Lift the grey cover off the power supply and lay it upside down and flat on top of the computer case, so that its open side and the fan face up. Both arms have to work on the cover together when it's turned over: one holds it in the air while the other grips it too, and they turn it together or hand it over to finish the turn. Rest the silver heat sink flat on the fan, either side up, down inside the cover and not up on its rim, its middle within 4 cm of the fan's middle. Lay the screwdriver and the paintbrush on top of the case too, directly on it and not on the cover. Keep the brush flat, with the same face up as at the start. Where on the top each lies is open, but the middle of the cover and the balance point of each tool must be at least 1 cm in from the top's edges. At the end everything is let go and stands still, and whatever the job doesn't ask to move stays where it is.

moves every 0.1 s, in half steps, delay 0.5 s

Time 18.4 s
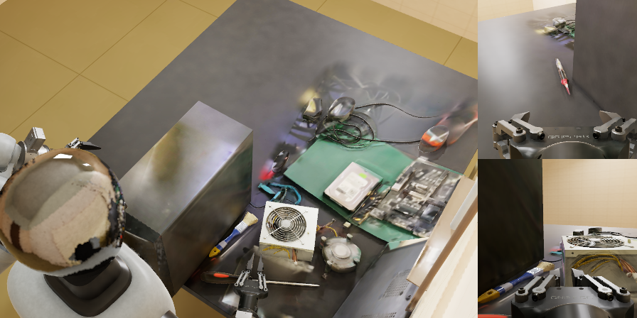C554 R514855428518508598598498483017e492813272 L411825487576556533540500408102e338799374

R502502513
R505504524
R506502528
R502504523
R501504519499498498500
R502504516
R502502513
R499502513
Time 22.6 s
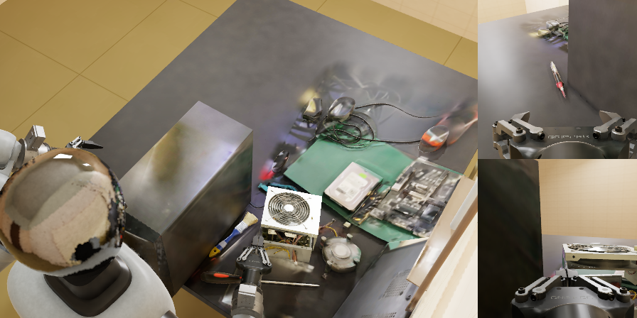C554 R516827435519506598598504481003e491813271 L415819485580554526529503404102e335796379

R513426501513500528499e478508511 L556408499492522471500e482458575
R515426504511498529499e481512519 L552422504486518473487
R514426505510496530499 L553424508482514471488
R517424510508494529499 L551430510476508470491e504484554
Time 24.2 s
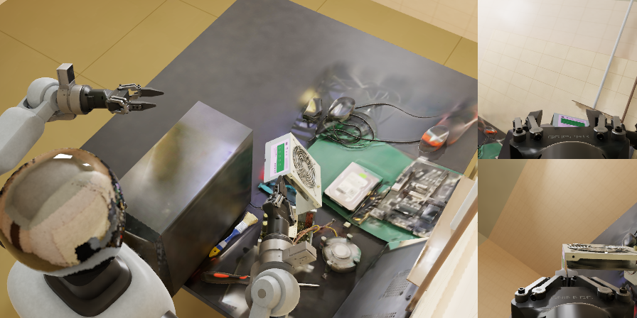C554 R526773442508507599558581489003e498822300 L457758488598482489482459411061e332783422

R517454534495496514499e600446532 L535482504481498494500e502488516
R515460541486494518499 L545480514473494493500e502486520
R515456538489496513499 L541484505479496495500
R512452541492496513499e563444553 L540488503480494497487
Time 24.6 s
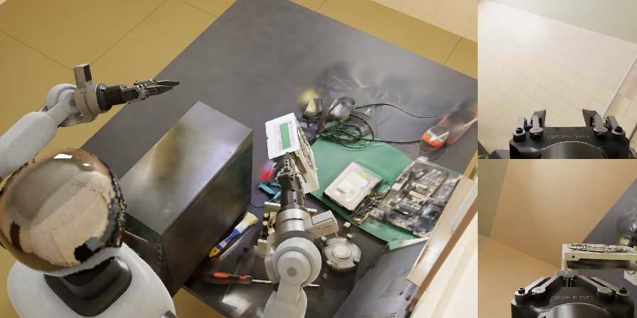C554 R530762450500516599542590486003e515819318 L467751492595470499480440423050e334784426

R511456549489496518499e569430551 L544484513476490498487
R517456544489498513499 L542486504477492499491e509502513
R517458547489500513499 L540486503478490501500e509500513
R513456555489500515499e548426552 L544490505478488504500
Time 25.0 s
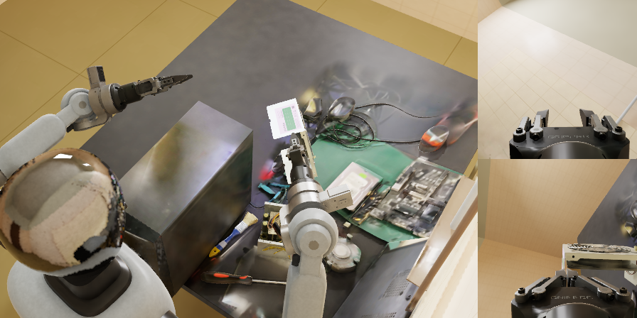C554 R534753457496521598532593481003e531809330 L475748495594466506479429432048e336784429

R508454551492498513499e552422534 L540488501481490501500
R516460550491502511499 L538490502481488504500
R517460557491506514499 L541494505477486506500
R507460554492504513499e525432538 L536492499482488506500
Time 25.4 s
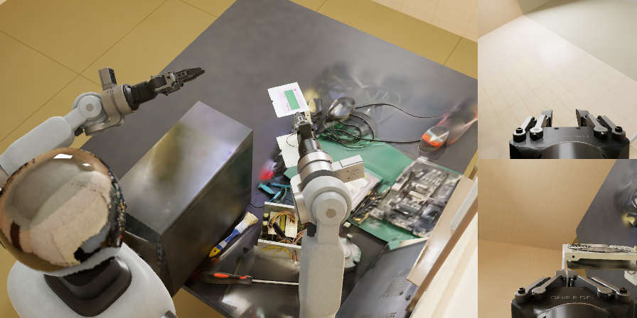C554 R536746466492529595520594473003e541797341 L483746499593469521485418444036e339785431

R504460554497506512499e526430528 L535494497485488506500
R515464558495512511499 L534496500481484509500
R507468554495510511499 L532494496483488507500
R497464557498510511499e501448536 L531494495484488509500
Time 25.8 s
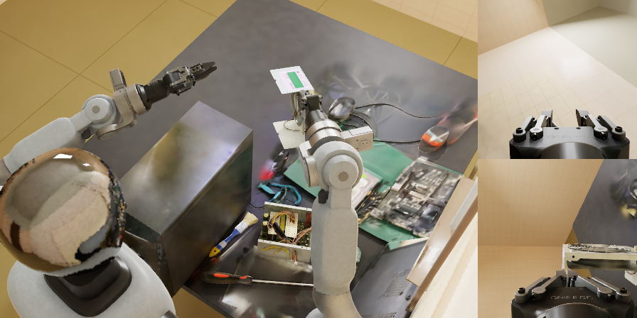C554 R538737476490534593509594467003e548784350 L490745501591476535493410457036e342786435

R503464562501516512499e502446533 L531500502481484511500
R502468553503514508499 L528494494484488509500
R496470552507518507499 L531498495483486510500
R496472552509522509499 L531502502481482511500
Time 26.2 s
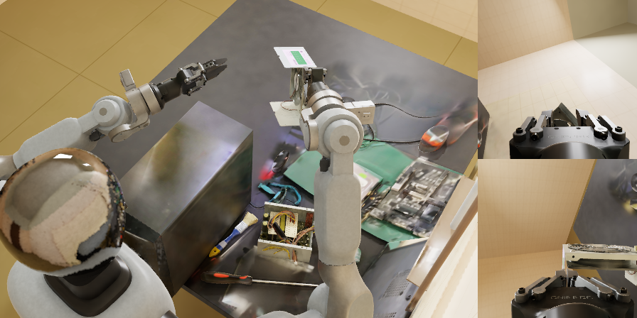C554 R539730487492537593499593463003e550772358 L497745502587487547502405469036e348786441

R488480541506514505499e499470516 L528494494487488507500e570506535
R490482534508512504499e506470505 L524498495486488508500
R504484529508518501499 L522504499484488509500
R499488526507516500499 L522496499487490507500
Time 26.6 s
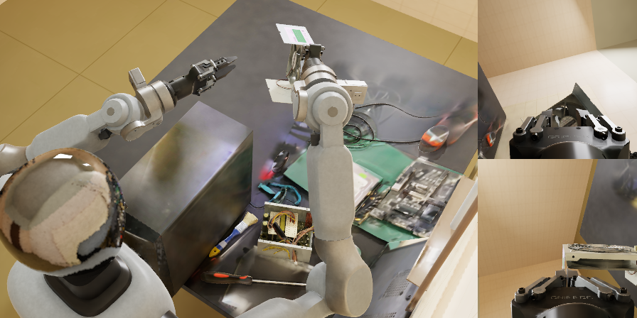C554 R540724498502534594487593467003e548765365 L501746505581502558514402483036e358786449

R488490521507508500499 L515504504489490505500
R495490516507508500499e504482502 L514502502489492505500e558506512
R499494516507510500499e509480499 L513504501490492507500e559508509
R501494512505508496499 L513500501494494505500
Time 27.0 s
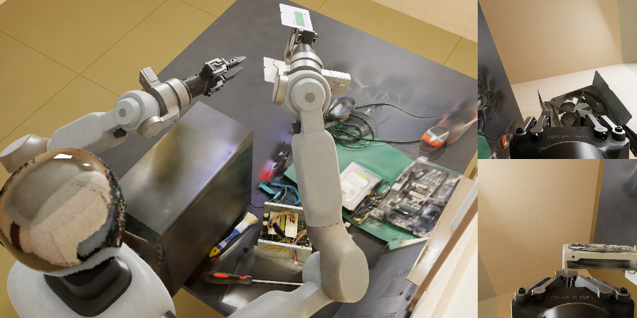C554 R539720506513529595479594474003e547761369 L506746504575513565521402496036e372786456

R503492510503508498499 L510500503492494503500
R498492511504508499499 L508504504492494503500
R494490512506506498499 L508502501494494505500
R495494511504506499499 L510504500494494505500
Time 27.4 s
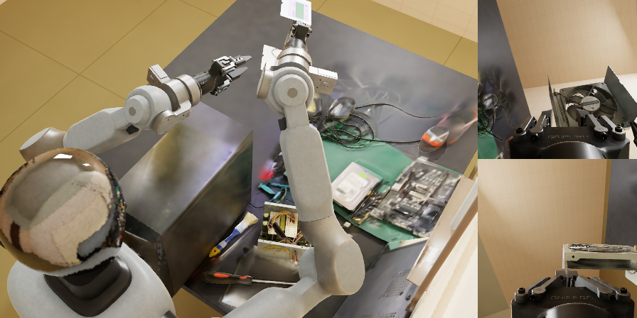C554 R537719509519524595476595480003e545760372 L509747504569522569526404505036e383786461

R499498508e504490499 L508500501e528502502
R498498504e506490495 L504502502e516508495
R507494500
R509494499
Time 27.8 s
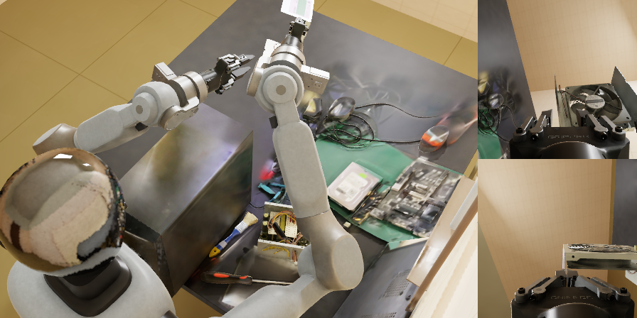C554 R537717511524521595476596484003e545758373 L510748505565528571529405511036e390785462

R507494500
R507494500
R507494500
R506494498
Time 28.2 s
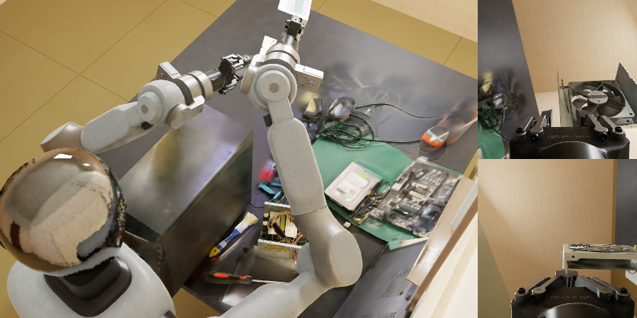C554 R536718512525521594475596485003e544757374 L511747505564529571529405512036e394784463

R506494498
R503496500
R503496500
R503496500
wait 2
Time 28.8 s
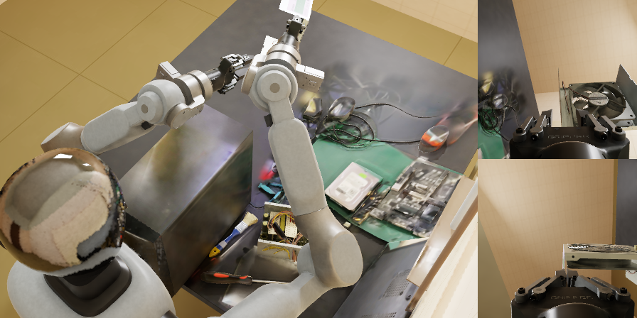C554 R537718512526521594475596485003e544757373 L511747505564529571529405512036e394784463

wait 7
L517510513496500498500
L529518523495502496500
L530524525495502496500
L516514515
L514510512e519514491
L516506515e520514490
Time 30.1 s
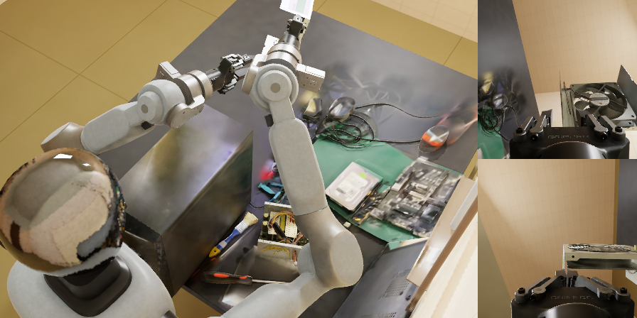C554 R537717512526521594475596485003e545757373 L512748506564529571528405513036e395785463

L515510517
L511506515
L510504510
L510502507
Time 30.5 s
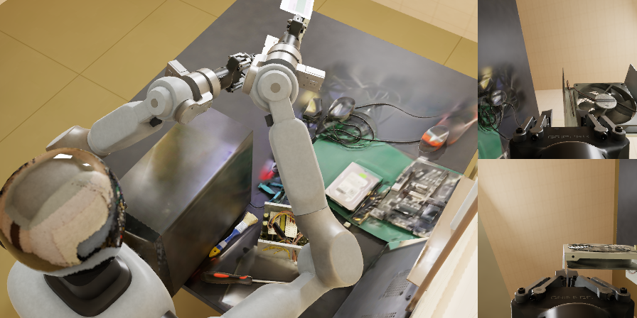C554 R537717512526521594475596485003e545757373 L517751509566529570527405515036e397787461

L509502506
L509502506
L509502506e513508493
L506502505e513508493
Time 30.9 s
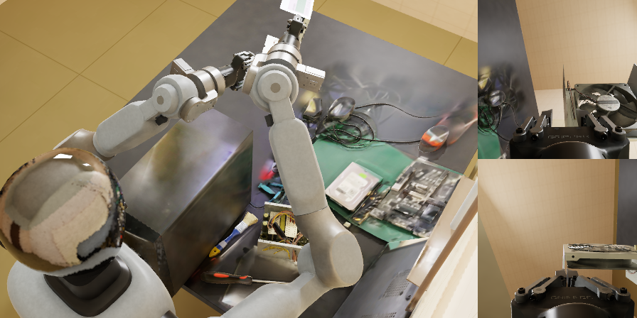C554 R537717512526521594475596486003e545757373 L519753512565530570527405515036e400789460

L502502503499500498465
L501500502499500498465
L502498499499500498476
L500502500500500500495
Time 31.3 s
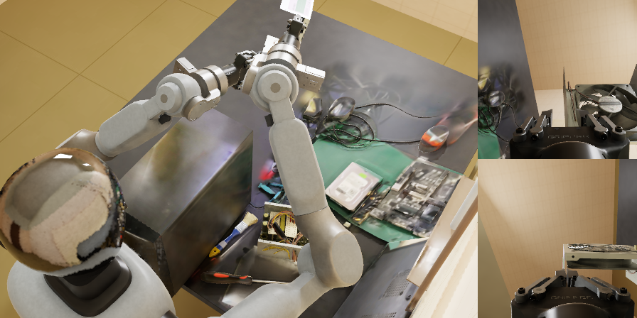C554 R537717512526521594475596486003e545757373 L521753513565529570527405515036e401789460

R504498499
R504498499
R504498499
hold
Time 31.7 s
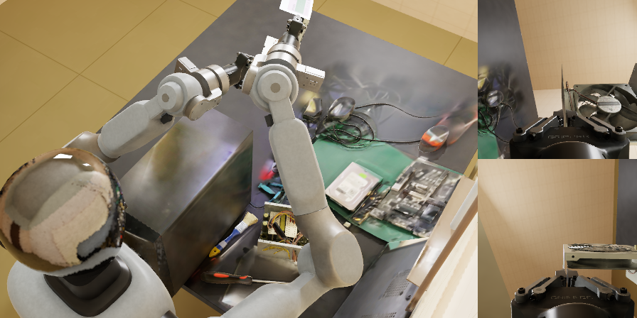C554 R536718512525521594476596485003e545757373 L521753514566529570526405515003e402790459

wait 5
R503498500502500499524
R503498500502500499524
R502500499500500500519
R497508500498498501505 L500496500
R496510501 L500494500
R496510501 L500494500
R496512501 L500496500
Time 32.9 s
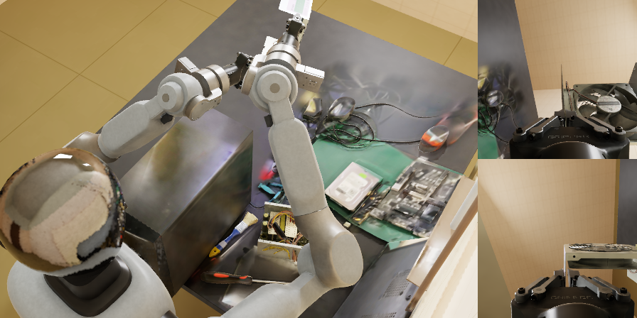C554 R537716512526519595476596487021e544757373 L521754514566530570527405515003e402790459

R487508472
R479500444
R478494449
R497518462485496496500 L494502499509508506499
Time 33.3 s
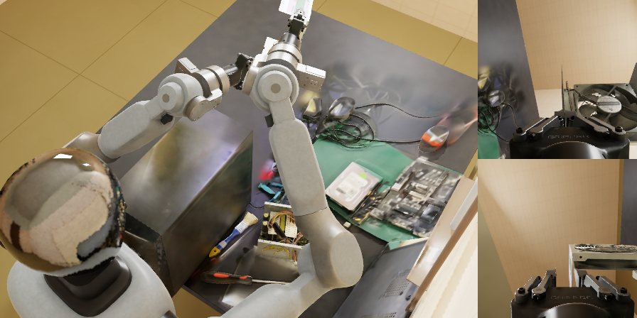C554 R538716512526519595476596488026e545757373 L521754514566530569527405515003e402790459

R521548465469494495500 L490506500519516513499
R526538471476496495500 L488508501515514511499
R524546475478498494500e514490485 L490504500516514508499
R516566474470496492500e512490486 L490504500520516510499
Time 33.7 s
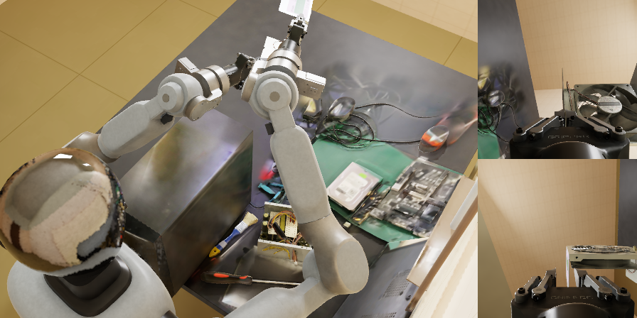C554 R536714504526519595476596487026e548757369 L521754514566530570527405515003e400790459

R517558475473496493500 L487506502517514510499
R520558476476496490500 L488504501516514508499
R516570474473496490500 L488502501519516509499
R516576474471498491500 L488504501519516509499
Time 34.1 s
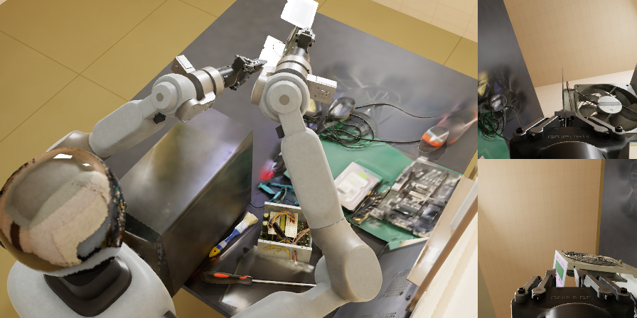C554 R542722498525534591480593471026e553753364 L520755513571527565535406500003e393789459

R512574476474498492513 L487502499517516507499
R511578477476498490513 L487502499516514508499
R511582475476498490509e513486481 L487502502516514508499
R504558482483498493500e513480483 L491500501511510505499
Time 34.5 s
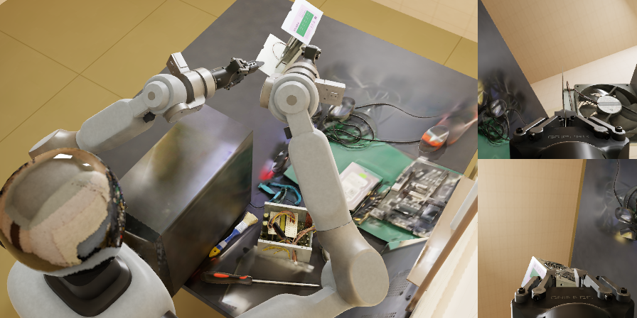C554 R546734493526548584486588454026e555751361 L518756513576524560541410484003e384787459

R504554482483498493513 L488504504511510505499e475496493
R503566480480498492513 L488502501516514505499e470492492
R505582476477498492509 L486502505517514507499
R504562482484498495500 L489502505511508505499
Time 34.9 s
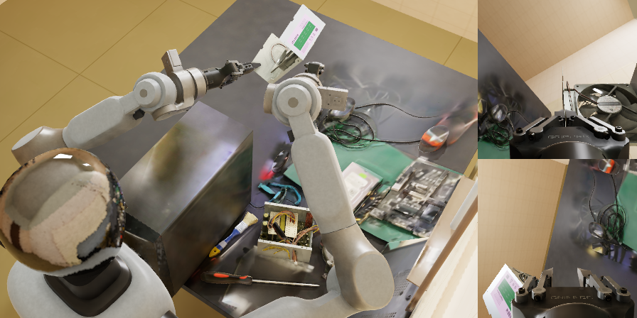C554 R550748488529560575492580440038e557749358 L516757512582522554544416467003e375784459

R501564482484498495512 L488502504511508505499
R502572479481498494512e506488491 L486502501516512505499
R501586474478498494509e506486491 L482502503517514507499
R506558481485498493500 L488502504511510505499
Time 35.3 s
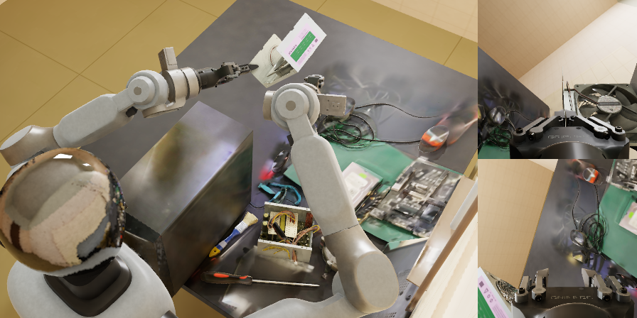C554 R552759484532566568496573431051e558747356 L514757512586520547543422454003e369782458

R501558482485498493512 L486500505510510503499
R500570476481498494512 L484500502515512504499
R497586472478498494509 L481502504517512507499
R496562481485498496500 L488502504511510505499
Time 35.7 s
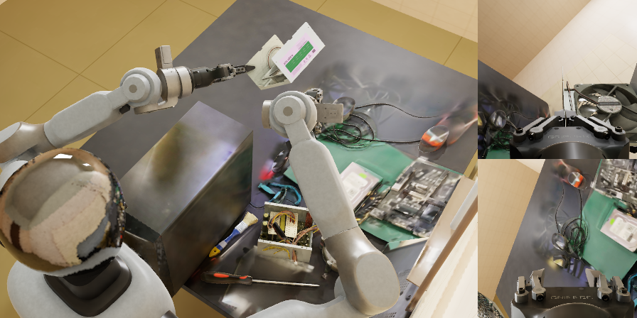C554 R553771481534572561500565424062e559747355 L512758511589519541542429443003e363778458

R495562479485498496512e502490499 L485498503510510503499
R497570475484498495512e502488499 L481500501514512505499
R504578468480498492508 L478500501517514507499e467452499
R500558476485498496500 L485500503512510503499e474456502
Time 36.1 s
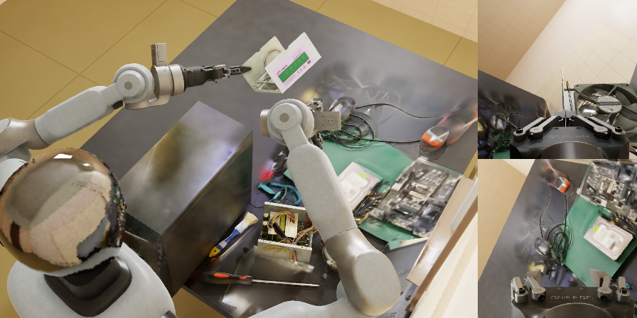C554 R555782477538575554503557418074e559747354 L509758510592518535538437432003e358774457

R498558477486498498517 L484500505511510505499
R499570471484498495517 L482502499514512505499
R499582464481498494512e500500503 L477498499516514505499
R494562472485498496500e500490503 L484502502511510505499
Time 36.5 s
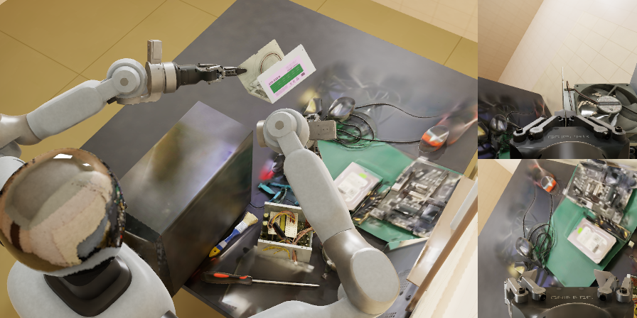C554 R556794473540579547506549413086e560747354 L507758508594518527533446423003e353768457

R499552471486498495500 L484500502510510503499e484464499
R500560466485498496500 L479500495514514505499e480456497
R497576458482498496500 L473498497517514507499
R498558467485498496500 L481500501511508505499
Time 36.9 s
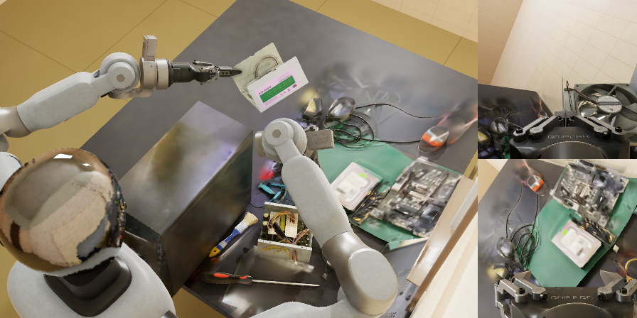C554 R556806468543581540508541409102e559748354 L504758507596519520526456414003e349761456

R497554462485498496500 L482498499508510504499
R500560456484498495500e500492503 L478498494512514506499
R498574447479498495500e500494503 L472496496515514507499
R502548462485498496500 L480498500511508505499
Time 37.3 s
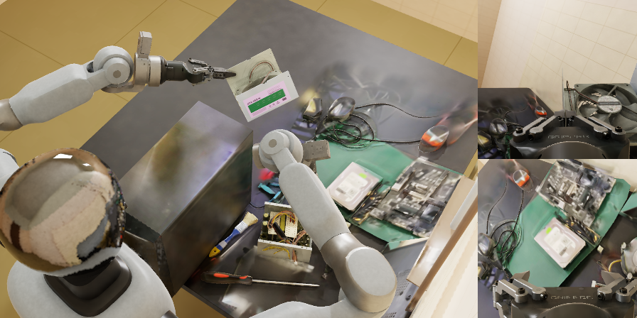C554 R558816463546583533510533406102e559748354 L500758505597522512519466408003e346755456

R501542460486498495500 L479498498509510506499
R501550447484498495500 L473500490513514508499
R502562434481500494500 L468496494515514507499e488472494
R503544453485500496500e499486506 L479496495509510506499
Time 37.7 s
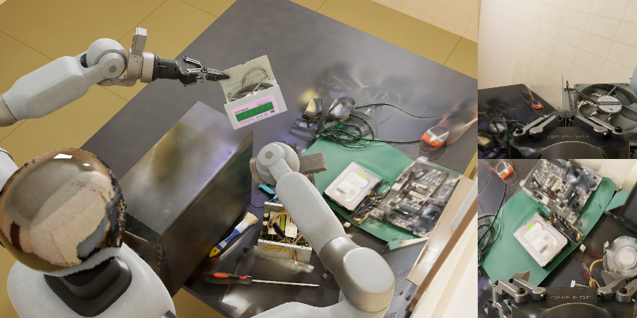C554 R558826455548584526511523403102e559749354 L496758502597525504511475404003e344751455

R502538449484498495500e501480504 L476496495509510506499
R509530441483498490500 L471500487511512509499
R506540426480498492500 L466500487513514511499
R504530445485500496500 L477496492509510506499
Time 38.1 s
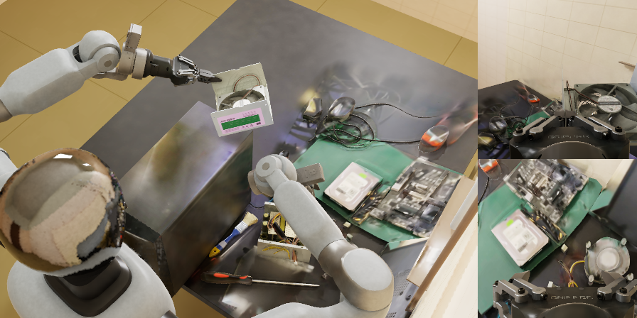C554 R560834447552584519513514402102e560749353 L491758499595531497502484401003e342748454

R499518471492500499500e497482507 L469498488513510511499
R495508489e497478512 L458504479515514517499
R496502495 L466498480511512512499
R495504494 L479510488507508507499
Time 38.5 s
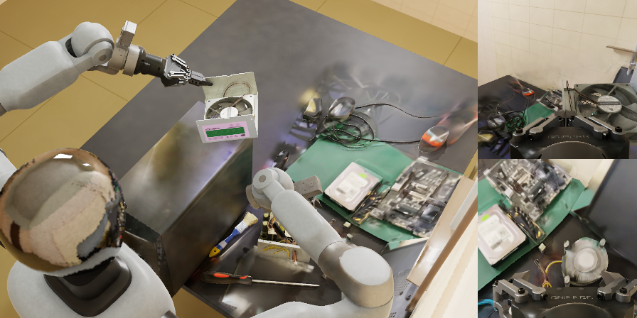C554 R562840437555583511514504401102e560747353 L485759496592538491493492401003e340744453

R495506494 L483520490505506506499
R494506495 L486522491502504506499
R495506494 L493520497
R495506494 L498518501
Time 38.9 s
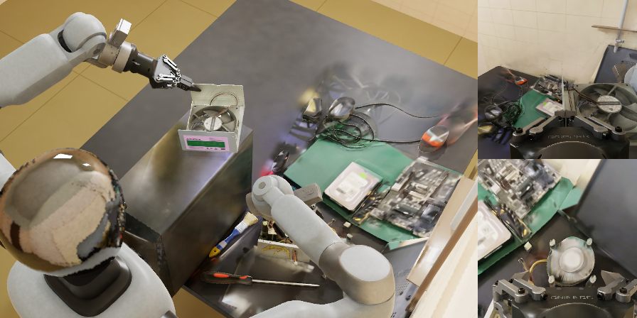C554 R562842434556582509514501401102e560745353 L478760492587547486485499401003e339742452

R495506494e496488508 L501518502
R495506494e496488508 L501512502
R496502495 L501506502
R495504494 L501506502
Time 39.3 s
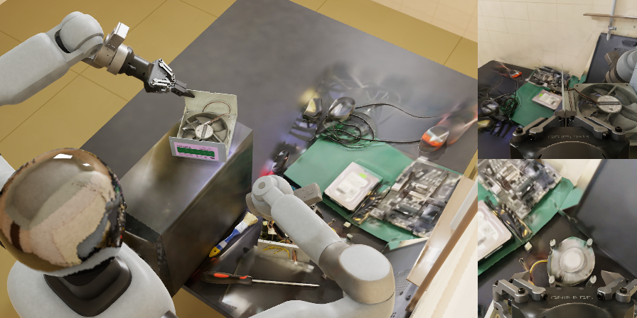C554 R562842434556582509514501401102e560744354 L475763490585550485481502402003e338740451

R495504494 L501508502
R495506494 L501512502
R495506494 L501508502
R496504495 L500506503500498500519
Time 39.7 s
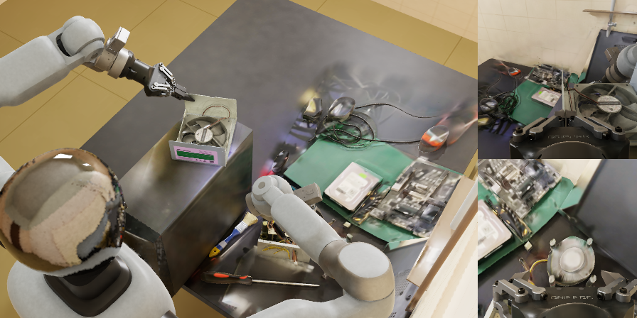C554 R562842434556582509514501401102e560743354 L475766490585551485481502402003e337739450

R496504495 L500506503500498500519
R496504495 L500504503498500501515
R498502497 L500506503498500501505
L501502504
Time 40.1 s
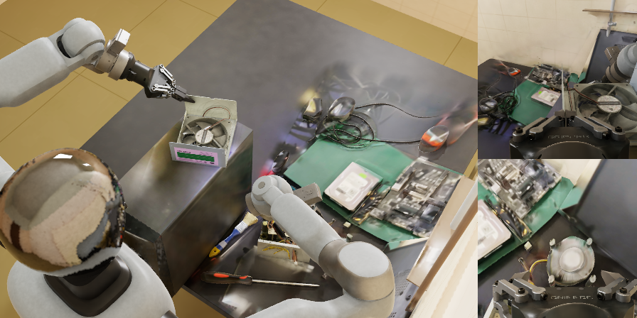C554 R562842434556582508514501401102e560743354 L476767490585550485481502402003e337739450

L501502504
L499502506
L499502506
L499504506
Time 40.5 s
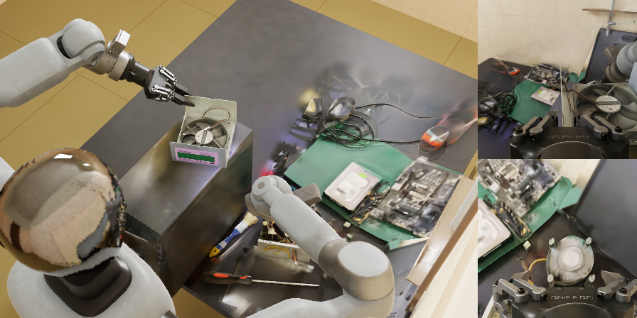C554 R562842433556582508514500401102e560743354 L476768490585551484481501402020e337739450

L499504506
L499504506
L499504506
L499504506
L500502503
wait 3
R522520496500506493500 L485486503500498500513
R546540492499514486500 L472472506502500499513
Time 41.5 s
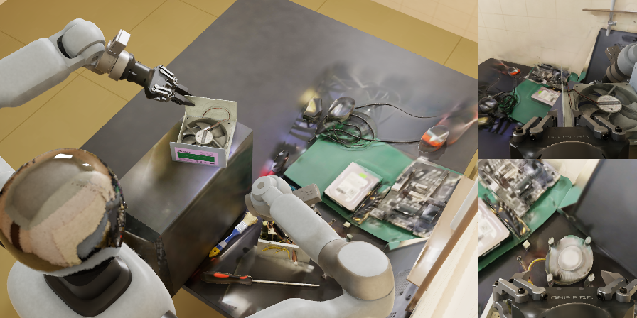C554 R562843433556583508514500401102e560743355 L476768490585550485481501402020e337739450

R547548486499516486500 L470470507503500500509
R535544490500510490500 L466460515509500499516
R524542495500506493500 L457450519516502498514
R522544496499506496500 L450446524519502499510
R518542497 L454448528524504500500
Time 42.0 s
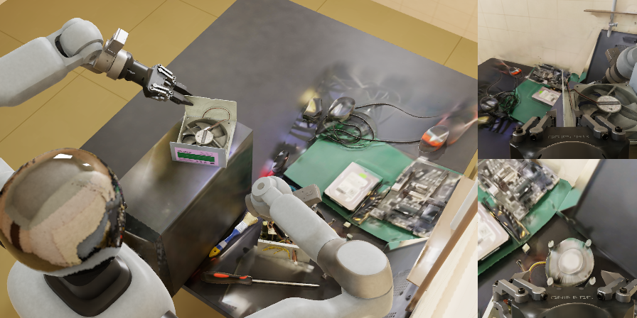C554 R566846433560580505510500400102e559745356 L473765491585550485482502402030e335736448

R515540497 L456446535532504499500
R508530497500502497500 L469460525524502500500e488468477
R503526498 L470462527527502500500e491468477
R504526499 L468460531536506501500
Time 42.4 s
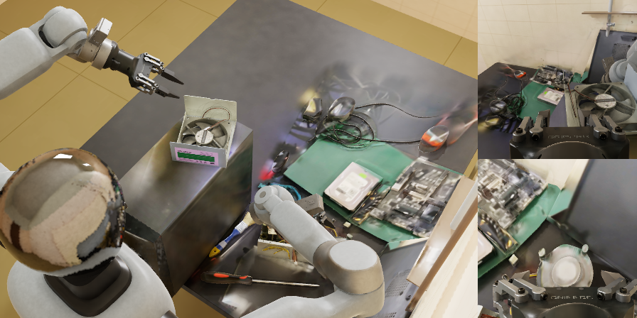C554 R571854432565576502504499400102e557750359 L465757494585551488480510402045e332729444

R506526498 L464452536538506502500
R506524498 L466452535540506503500
R503514500500500500460e496520495 L479472522524504502500
R502508499500500500460e501514494 L493488507506502501500
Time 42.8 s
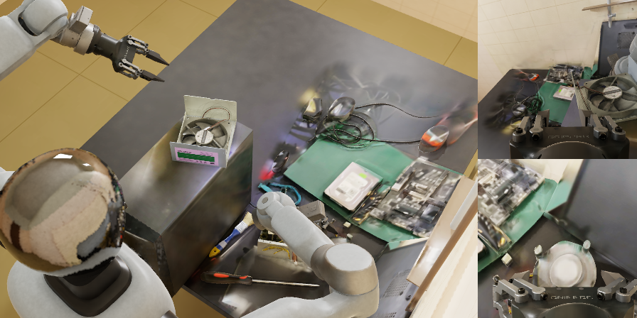C554 R573860431566575501503499400102e555754360 L457749499585552496478529407045e329723439

R502504499501502502460
R502504496501502502460
R502504496500502500460
R502488496
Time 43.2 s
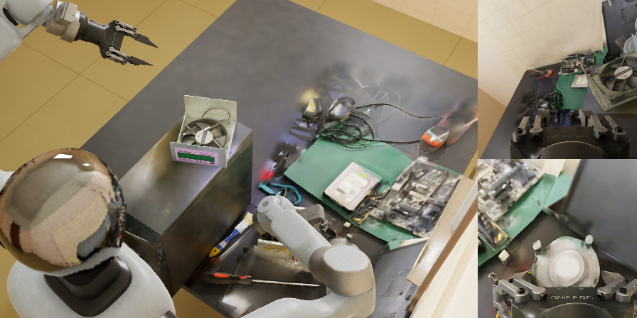C554 R574864432566575501503499400096e554757360 L451740506584554506474551418045e328720436

R500470497
R504450505500498500490
R506444505
R506458505
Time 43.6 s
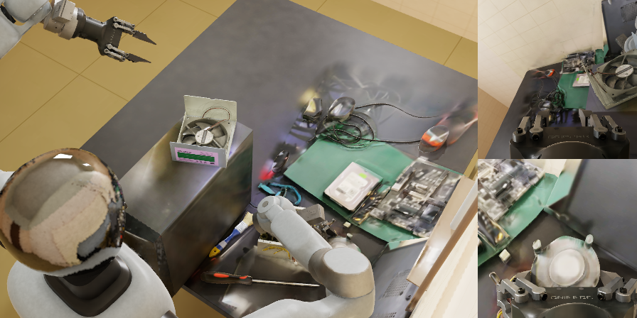C554 R574864432566575501503499400096e555757360 L451740506584554505473550418045e328720436

R504466505503496500490
R504470502
R505468504502496499490
R505474506
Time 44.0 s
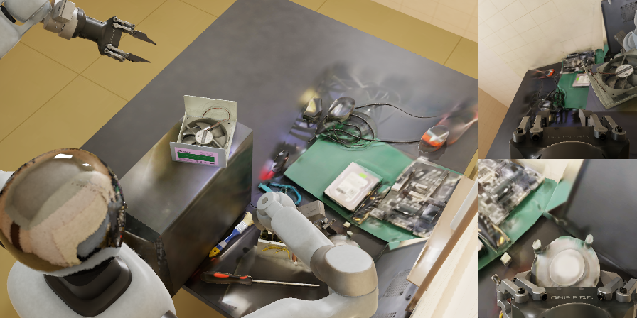C554 R574857431566575501504498400096e556754359 L451740506584554505473550418045e328720436

R504480505
R504482502502498499490
R504484502
R505486504
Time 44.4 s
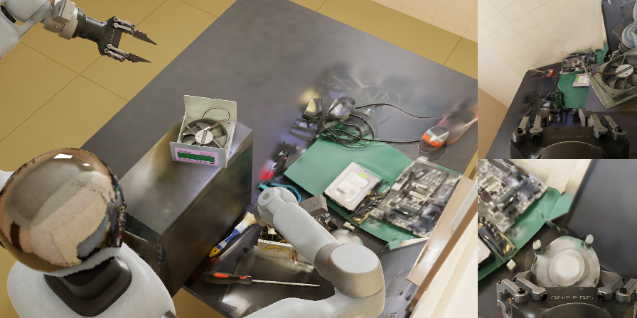C554 R574851432566575503506498400096e557750357 L451740506584554505473550418045e328720436

R505486504e503480500
R505484504503498500490e502478499
R505486504
R504494499
